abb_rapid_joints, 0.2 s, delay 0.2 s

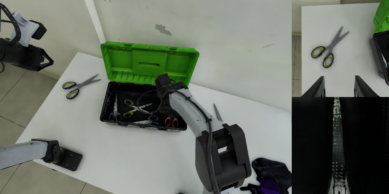R joints 36 122 89 -58 14 32, 342 -108 33, 14 -20 -97, 6 -98 21, 15. L joints 12 76 98 -83 6 12, 273 354 316, 49 0 -87, -2 -100 -1, 33. Camera 78 -60 718, 40 13 -91, 32 -95 0
T_ROB_R: MoveAbsJ [36.3,121.5,88.8,-57.9,13.9,32.2], vmax, fine, tool0;
T_ROB_R: g_MoveTo 15.4;
T_ROB_L: MoveAbsJ [12.2,75.5,97.6,-83.2,5.8,12.2], vmax, fine, tool0;
T_ROB_L: g_MoveTo 32.9;

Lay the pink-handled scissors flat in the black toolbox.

T_ROB_R: MoveAbsJ [36.4,121.6,86.0,-54.3,14.1,32.3], vmax, fine, tool0;
T_ROB_R: g_MoveTo 0.0;
T_ROB_L: g_MoveTo 33.0;
